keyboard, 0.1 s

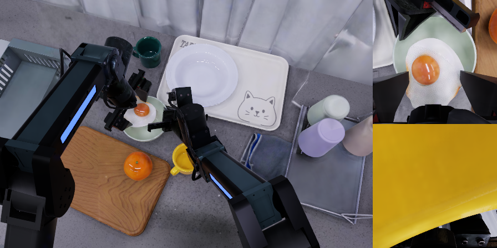R -50 720 315, -46 55 70, -88 -37 -29, 7. L -128 684 295, 17 98 -1, -47 8 -88, 70. Camera 778, 1 93 36, 100 -1 0

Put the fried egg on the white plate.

R> z23 L> x14
